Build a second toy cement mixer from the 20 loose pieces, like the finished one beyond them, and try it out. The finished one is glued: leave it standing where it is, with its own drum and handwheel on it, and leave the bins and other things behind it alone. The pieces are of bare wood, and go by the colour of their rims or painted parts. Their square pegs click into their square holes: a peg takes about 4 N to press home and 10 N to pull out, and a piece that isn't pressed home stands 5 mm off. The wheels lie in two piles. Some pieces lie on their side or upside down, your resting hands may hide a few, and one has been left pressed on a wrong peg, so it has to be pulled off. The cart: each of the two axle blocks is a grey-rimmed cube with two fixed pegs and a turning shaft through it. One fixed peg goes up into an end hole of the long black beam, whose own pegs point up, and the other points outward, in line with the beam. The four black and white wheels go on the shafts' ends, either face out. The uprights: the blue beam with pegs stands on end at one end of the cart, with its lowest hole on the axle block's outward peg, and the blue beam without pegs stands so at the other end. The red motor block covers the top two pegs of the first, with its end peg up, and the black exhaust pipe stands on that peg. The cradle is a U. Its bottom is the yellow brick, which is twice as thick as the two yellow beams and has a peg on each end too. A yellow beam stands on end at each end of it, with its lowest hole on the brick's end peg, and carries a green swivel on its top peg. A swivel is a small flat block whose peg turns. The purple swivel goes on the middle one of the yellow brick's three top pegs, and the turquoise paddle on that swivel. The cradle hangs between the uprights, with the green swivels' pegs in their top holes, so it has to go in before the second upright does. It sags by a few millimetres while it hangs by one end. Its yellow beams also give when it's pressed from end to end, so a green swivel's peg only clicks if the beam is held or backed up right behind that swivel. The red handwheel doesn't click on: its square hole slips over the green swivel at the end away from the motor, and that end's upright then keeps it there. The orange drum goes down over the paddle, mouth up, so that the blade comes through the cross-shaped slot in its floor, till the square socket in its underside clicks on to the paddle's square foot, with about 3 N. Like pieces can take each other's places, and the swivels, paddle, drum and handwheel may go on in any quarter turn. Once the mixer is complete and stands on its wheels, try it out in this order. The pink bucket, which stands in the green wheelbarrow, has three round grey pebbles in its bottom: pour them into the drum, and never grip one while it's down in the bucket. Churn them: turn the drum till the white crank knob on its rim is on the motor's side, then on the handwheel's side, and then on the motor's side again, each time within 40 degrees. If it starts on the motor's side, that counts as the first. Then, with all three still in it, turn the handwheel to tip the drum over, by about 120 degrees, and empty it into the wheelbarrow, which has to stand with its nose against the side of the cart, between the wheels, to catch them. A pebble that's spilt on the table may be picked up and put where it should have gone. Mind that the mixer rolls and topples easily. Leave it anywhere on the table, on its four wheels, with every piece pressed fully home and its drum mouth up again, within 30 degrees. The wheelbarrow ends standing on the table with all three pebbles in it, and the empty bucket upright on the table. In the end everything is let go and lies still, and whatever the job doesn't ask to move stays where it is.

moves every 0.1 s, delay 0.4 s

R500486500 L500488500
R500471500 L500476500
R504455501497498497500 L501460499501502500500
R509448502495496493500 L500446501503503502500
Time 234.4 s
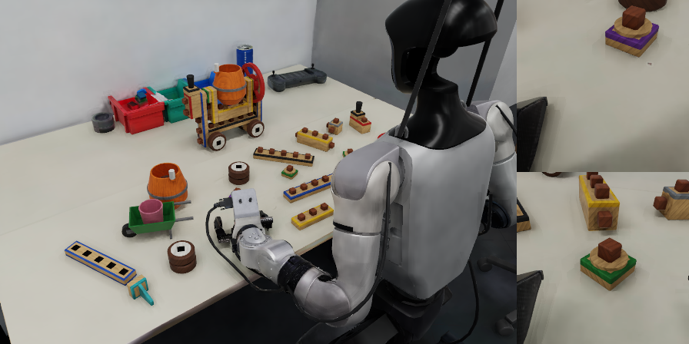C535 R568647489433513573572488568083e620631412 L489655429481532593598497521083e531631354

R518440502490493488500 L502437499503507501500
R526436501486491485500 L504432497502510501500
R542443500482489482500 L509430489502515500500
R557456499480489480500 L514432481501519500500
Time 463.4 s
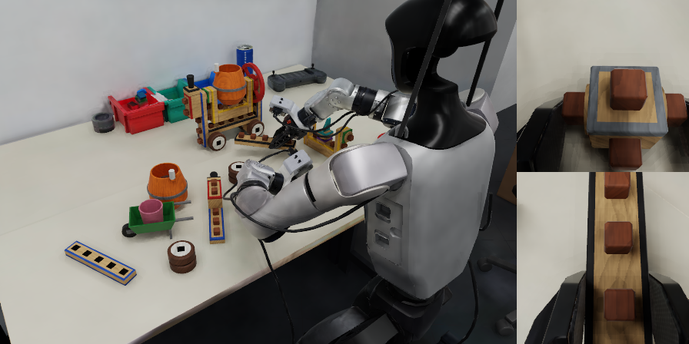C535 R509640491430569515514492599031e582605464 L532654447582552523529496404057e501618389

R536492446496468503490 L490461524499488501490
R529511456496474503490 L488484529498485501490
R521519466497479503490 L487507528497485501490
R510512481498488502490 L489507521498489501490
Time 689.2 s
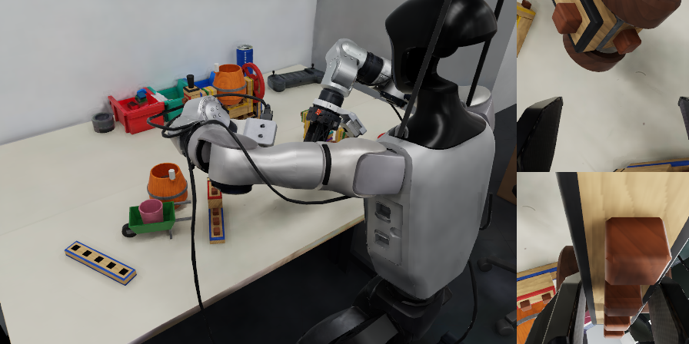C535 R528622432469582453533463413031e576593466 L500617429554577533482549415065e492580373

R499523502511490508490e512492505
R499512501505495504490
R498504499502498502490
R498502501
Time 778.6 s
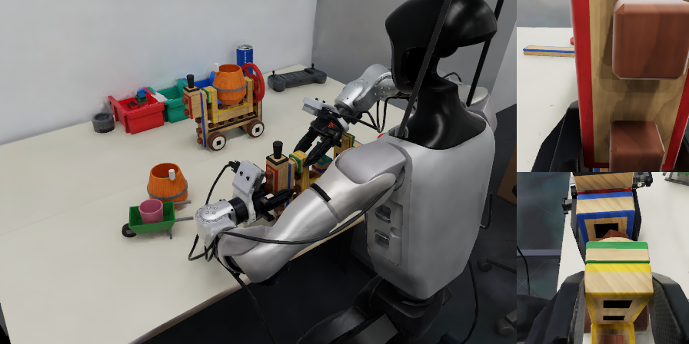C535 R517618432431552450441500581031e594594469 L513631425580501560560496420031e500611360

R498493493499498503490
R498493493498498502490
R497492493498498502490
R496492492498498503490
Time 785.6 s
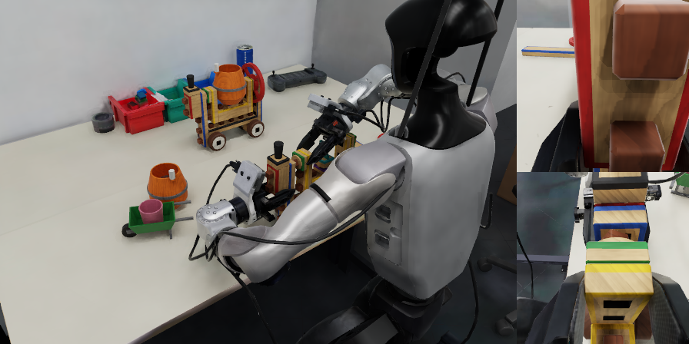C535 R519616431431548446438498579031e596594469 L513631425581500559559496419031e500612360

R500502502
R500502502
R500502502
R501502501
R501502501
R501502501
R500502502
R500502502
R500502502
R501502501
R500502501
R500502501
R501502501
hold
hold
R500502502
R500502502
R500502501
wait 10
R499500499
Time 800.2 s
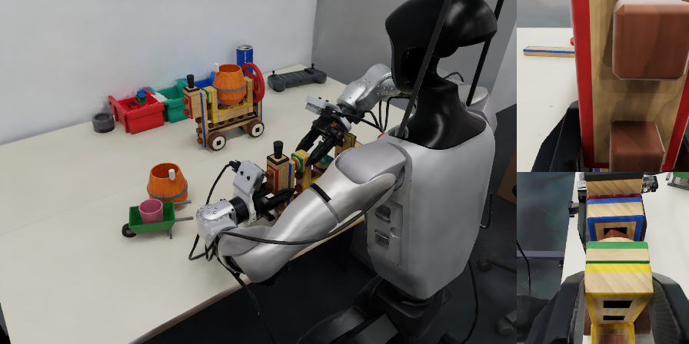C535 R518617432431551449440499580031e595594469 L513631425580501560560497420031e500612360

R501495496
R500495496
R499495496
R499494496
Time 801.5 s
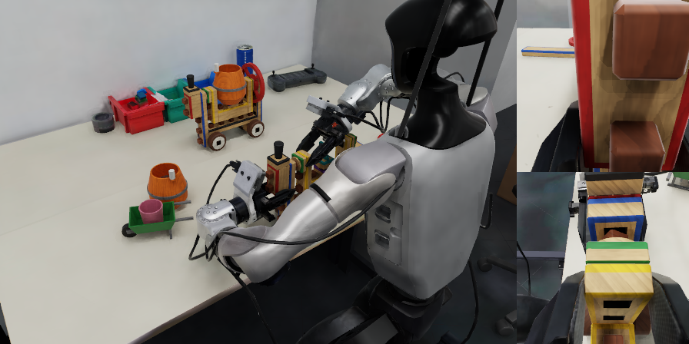C535 R518617431431551449440498580031e595594469 L513631425581500559559497419031e500612360

R497494497
R497494497
R498495497
R498495497
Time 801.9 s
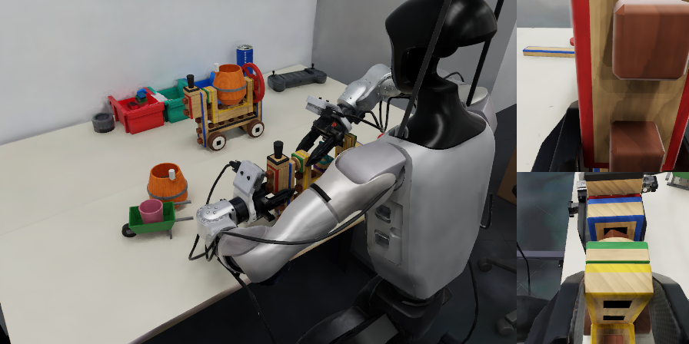C535 R518617432431551449440498580031e595594469 L513631425580500559559497420031e500612360

R498495497
R498496497
R498496497
R498496496
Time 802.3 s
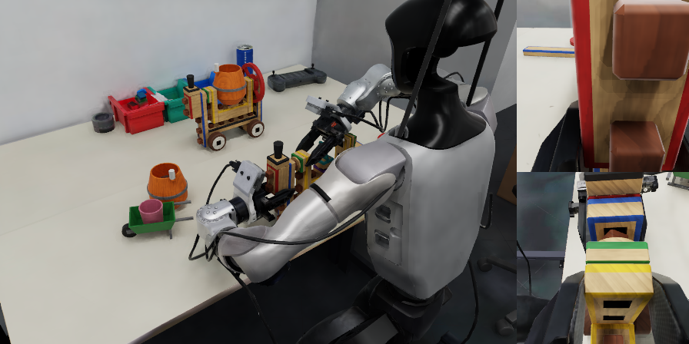C535 R518617432431551449440499580031e595594469 L513631425580500559559497420031e500612360

R499496496
R500496496
R501495496
R501495495
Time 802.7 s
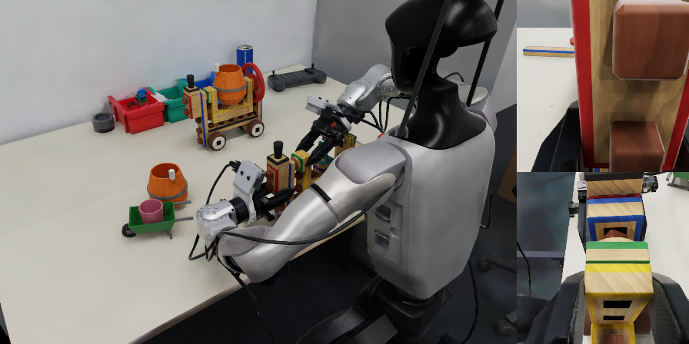C535 R518617432431551449440499580031e595594469 L513631425580501560559497420031e500612360

R501495495
R499495495
R498494495
R498494495
R499494496
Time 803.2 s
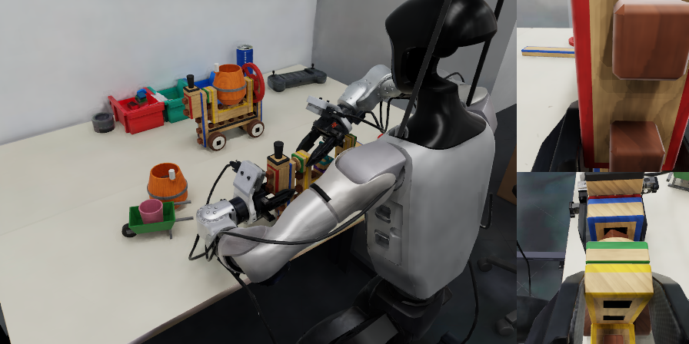C535 R518617431430550449440498580031e595594469 L513631425581500559559497419031e500612360

R498493496
R498493496
R498493497
R497493497
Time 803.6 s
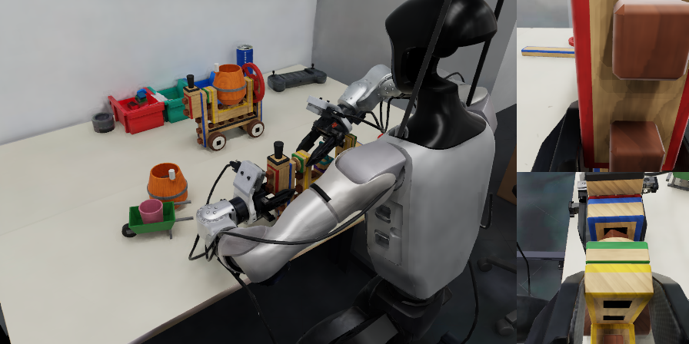C535 R518617431430551449440498580031e595594469 L513631425581500559559497419031e500612360

R497493497
R497493497
R497494497
R497494497
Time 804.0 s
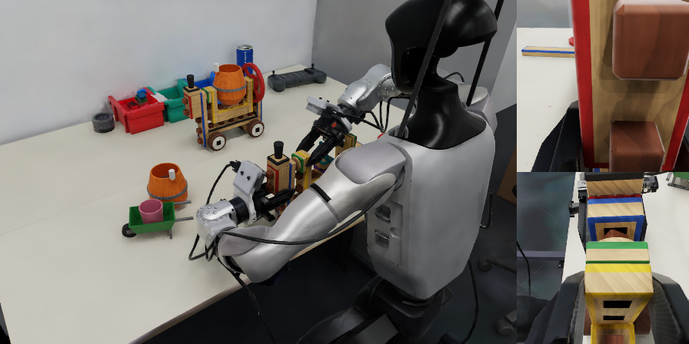C535 R518617431431551449440498580031e595594469 L513631425581500559559497419031e500612360

R497494498
R498495497
R498495497
R498495497
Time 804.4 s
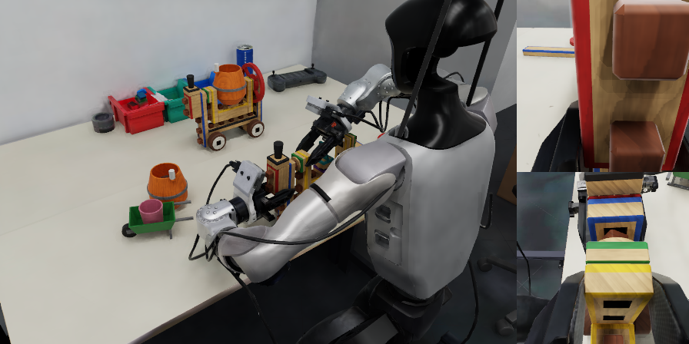C535 R518617432431551449440499580031e595594469 L513631425580501559559497420031e500612360

R498496497
R498496497
R499496496
R500500500500500500490
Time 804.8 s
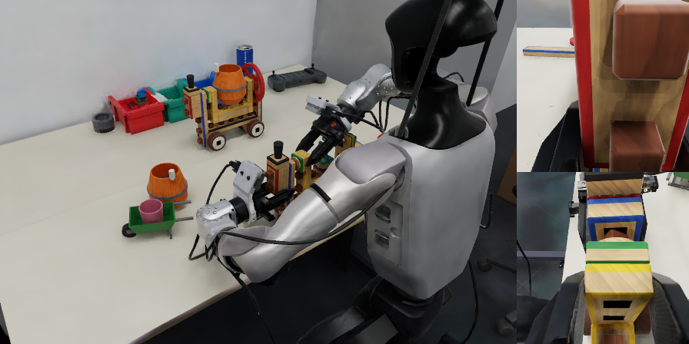C535 R518617432431551449440499580031e595594469 L513631425580501559559497420031e500612360

hold
hold
hold
hold
hold
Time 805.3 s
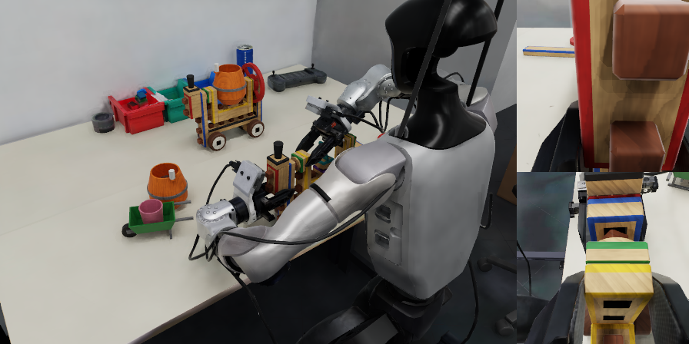C535 R518617432431551448440499580031e595594469 L513631425580501559559497420031e500612360

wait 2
R501499501
R501498502
R502498503501500501490
R503498503
R502498503
R501498501
R500498502
R500499502
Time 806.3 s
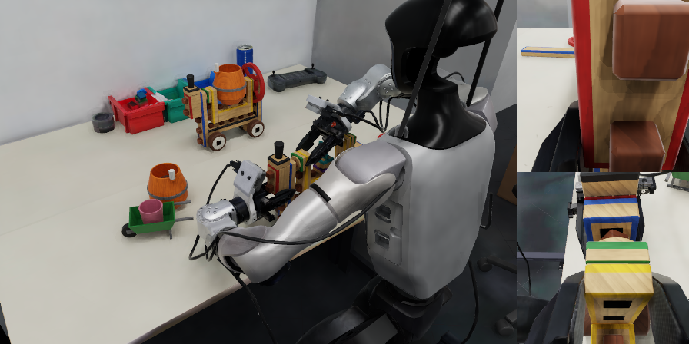C535 R518617432430550449440498580031e595593469 L513631425581500559559497419031e500612360

R500500502
R501501501
hold
R501500500
hold
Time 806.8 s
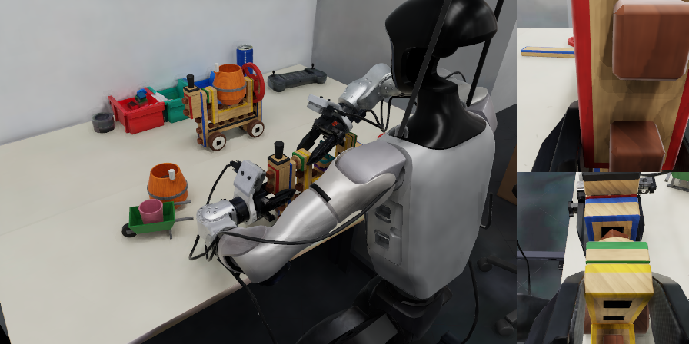C535 R519617432431550449440498580031e596593469 L513631425581500559559497419031e500612360

R501498501
R501499502
R500500502
R500500502
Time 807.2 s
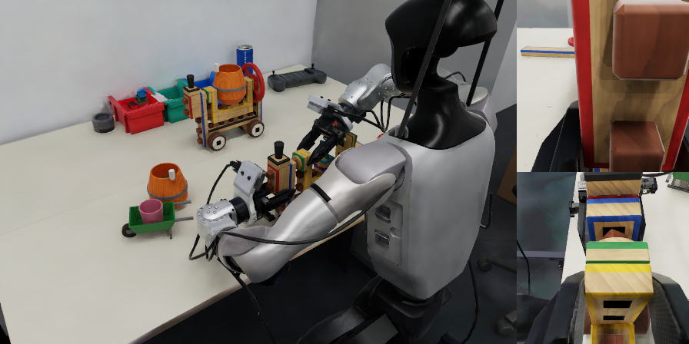C535 R519617432431550448439498579031e596593469 L513631425581501559559497419031e500612360

R500500502
hold
R500500502
R500500502
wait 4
R504500504
R507500506
R510500506
R510498504
R506498502
R503499500
hold
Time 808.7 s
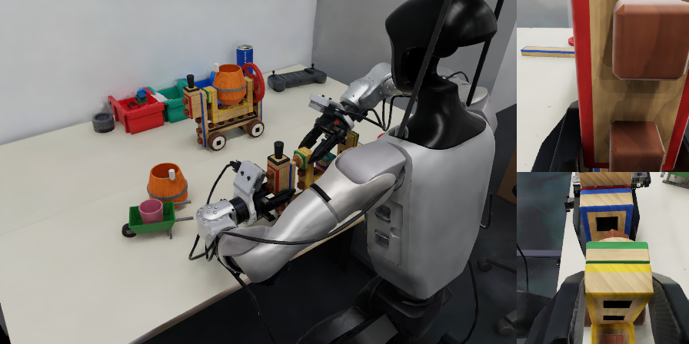C535 R520617434430551450441498580031e598593469 L513631425581501559559497419031e500612360

hold
hold
hold
hold
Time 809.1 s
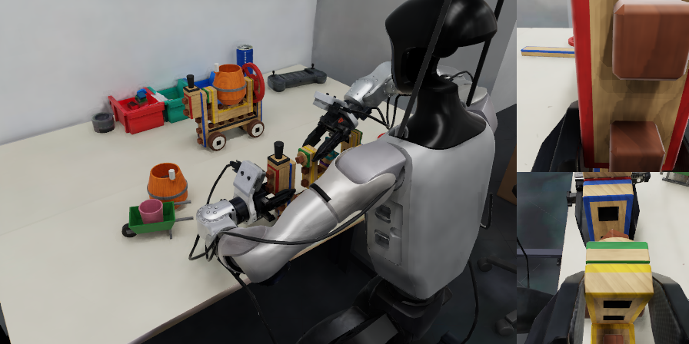C535 R522616435430550449440498580031e600592469 L513631425581501559559497419031e500612360

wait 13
R499489500506500505490
R498479499512500509490
R497483497519499514490
R497494496522500516490
R497507497525500518490
R496512498526501519490
R497515498523500517490
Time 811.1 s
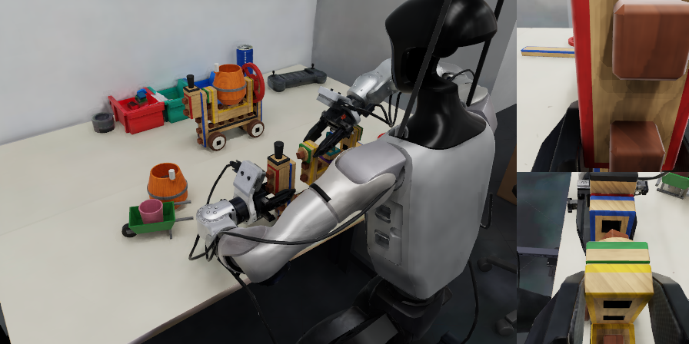C535 R522611434427550454440484578031e601591469 L513631425581501559559497419031e500612360

R497514497521500516490
R497508498513500510490
R498504498507500505490
R499502501
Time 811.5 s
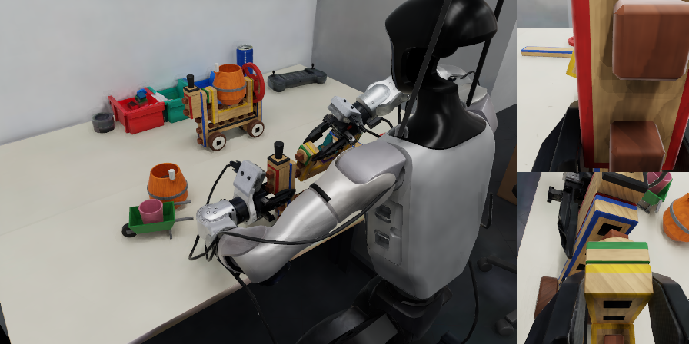C535 R522614432417545467446451569031e602593469 L513631425581501559559497419031e500612360

hold
hold
hold
R498501499
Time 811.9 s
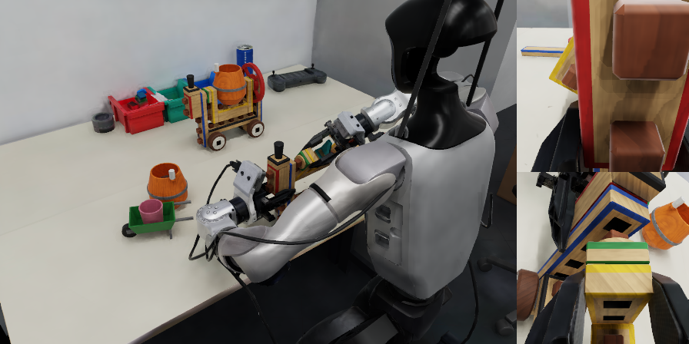C535 R521615431413541472451439563031e602595469 L513631425581501559559497419031e500612360

R496501498501500501490
R495501498
R494502499502500501490
R496501501
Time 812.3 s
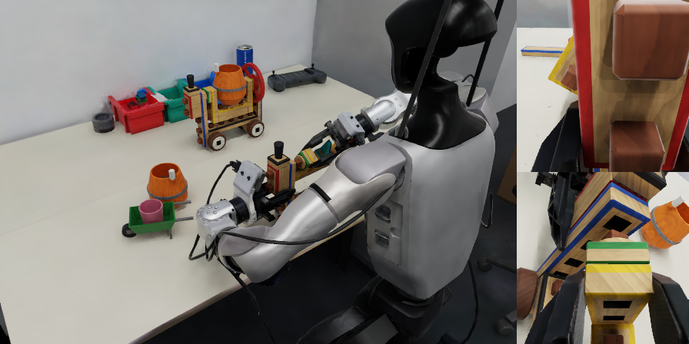C535 R521616431413541472451439562031e601595469 L513631425581501559559497419031e500612360

R498501501
R499501502
R499500502
hold
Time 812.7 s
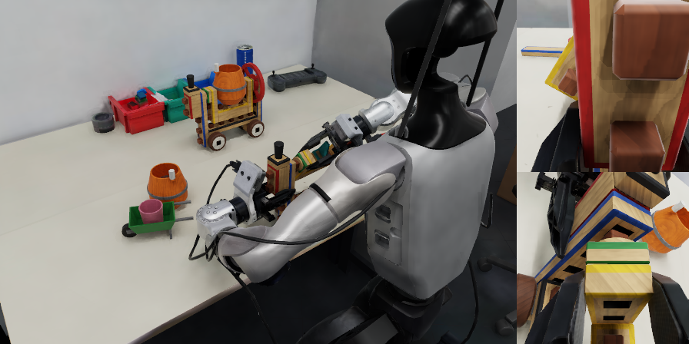C535 R520616430413540471451438561031e600596469 L513631425581501559559497419031e500612360

hold
hold
hold
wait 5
R499501499
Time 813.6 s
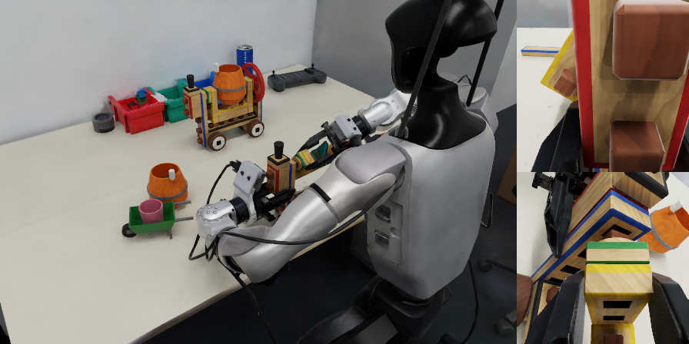C535 R519616431413540472452437561031e599596469 L513631425581501559559497419031e500612360

R498500498
R497500498500500501490
R497500498
R497501497
R497501498501500501490
R498501499
R500500499
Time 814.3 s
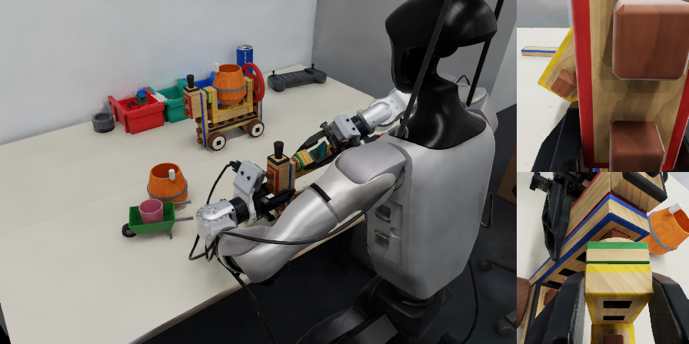C535 R519615430412540472452437561031e598596469 L513631425581500559559497419031e500612360

hold
hold
hold
hold
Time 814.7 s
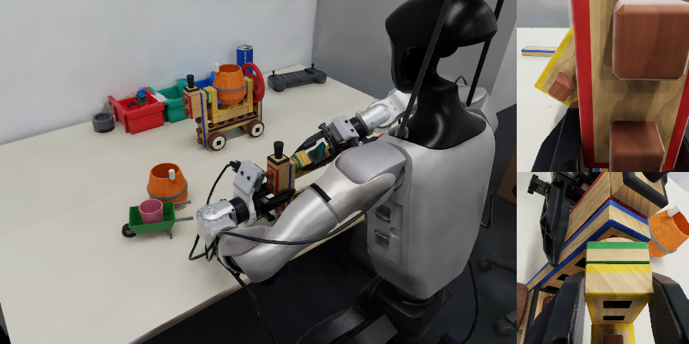C535 R518616429412539473453436561031e597597469 L513631425581500559559497419031e500612360

R499500497 L501500500
R498499495 L502499500
R497498494499498500490 L503499500
R497497493 L504499500501501500490
R497497494 L503499500
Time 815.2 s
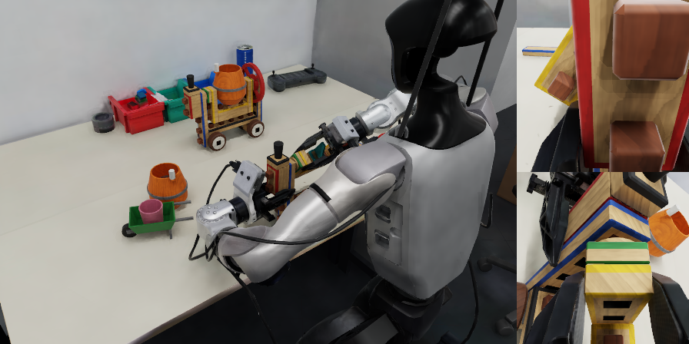C535 R518615430412539473453435560031e596597469 L513631425581500559559497420031e500612360

R499498495 L502499500
R499498496 L502499500
R499498496 L502499500
R499498496 L502499500
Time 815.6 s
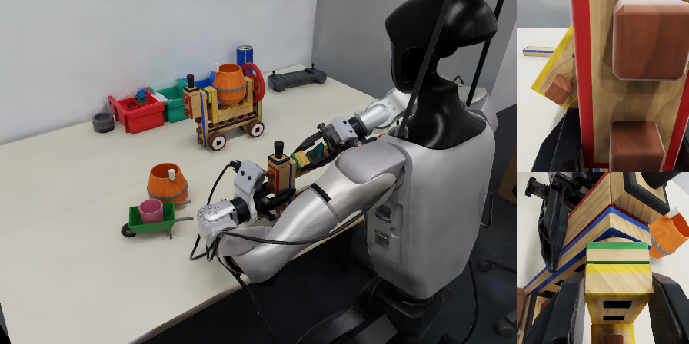C535 R517615429412539473453435560031e595597469 L513631425580500560560496420031e500611360

R499498496 L502499500
R499498496 L503499501
R499498496 L502499501
R499499499499500501490 L501499500
R500501502499501500490 L499500500500500501490
R500501502
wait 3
R500500501495500497490
R500500502492500494490
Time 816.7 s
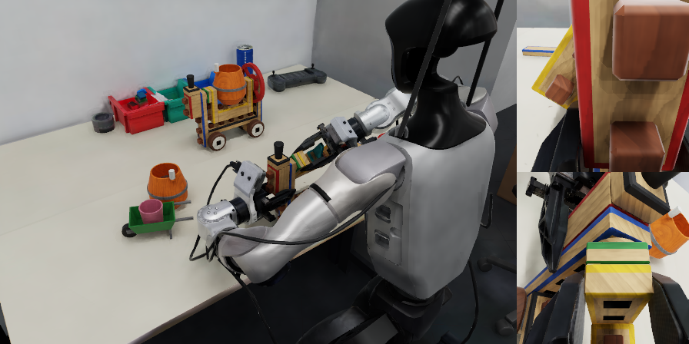C535 R517615429412539473453436560031e595597469 L513631425580500559559496420031e500611360

R501500501488500492490
R502500501488500491490
R502499501487500490490
R502500502487500490490
R501499502487501490490
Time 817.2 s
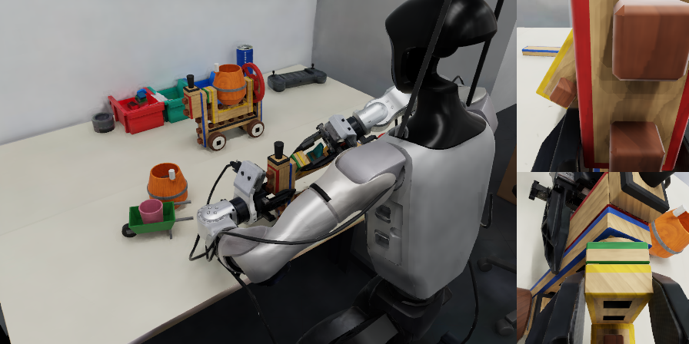C535 R517616429414541471450441563031e595597469 L513631425580501559559497420031e500611360

R501499502488501490490
R501500502488501490490
R500500502488500490490
R500499502488500490490
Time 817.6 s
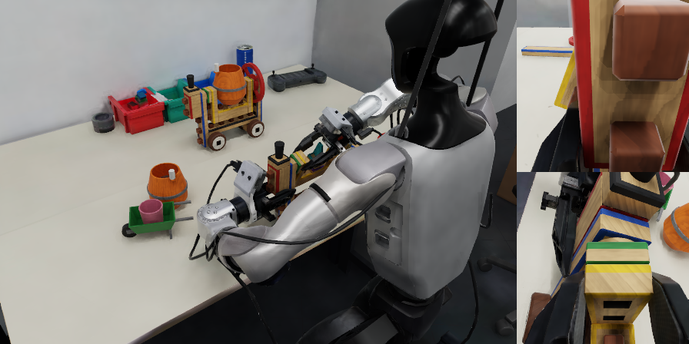C535 R517616429418545464445456571031e595596469 L513631425581501559559497419031e500611360

R500499502488501490490
R501499502488501490490
R501499502487501490490
R501499502491500493490
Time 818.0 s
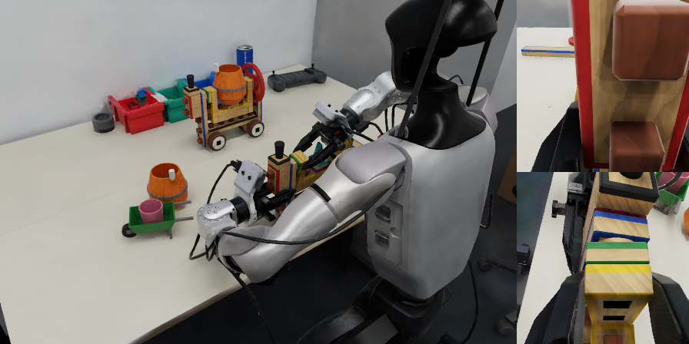C535 R517616430423548458441473576031e595596469 L513631425581501559559497419031e500611360

R500499502496501496490
R501499502
R501499502
R501499502
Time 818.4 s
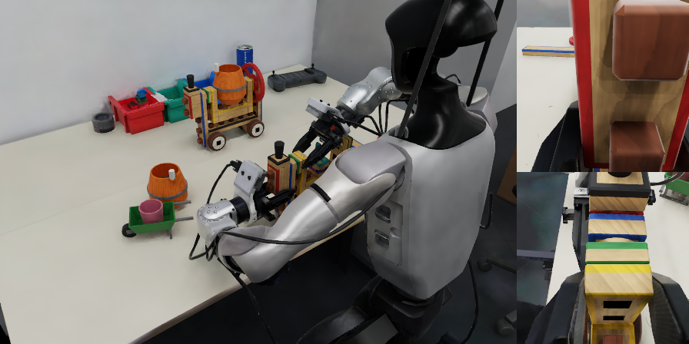C535 R516617430429550450439492579031e593595469 L513631425580501559559497420031e500611360

R501499502
R501499502
R501499502
R501499502
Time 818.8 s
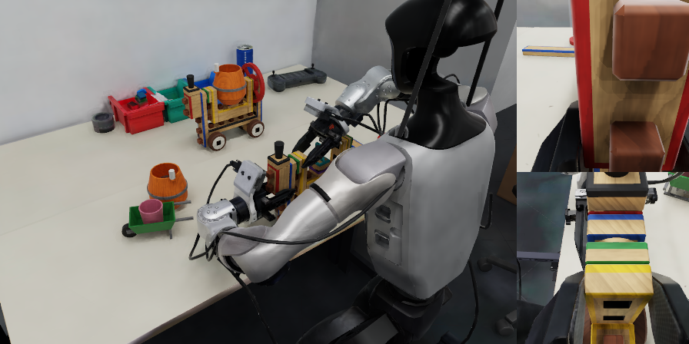C535 R516617430429550450439493579031e593595469 L513631425580501559559497420031e500611360

R501499502
R501499502500500499515
R501499502500500500515
R501499502500500500513
R500498502
R500498502
R500498501
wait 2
